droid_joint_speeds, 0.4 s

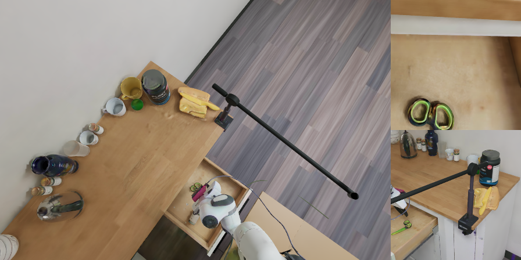R joints -53 4 31 -152 -80 169 104, 430 -133 -50, 26 -28 -92, -11 -96 26, 42. Camera 525 -169 1230, 12 -17 -98, -81 -59 0

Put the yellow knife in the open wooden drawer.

[0.37, -0.56, -0.27, -0.04, 1.98, -0.27, -2.03, 0.47]
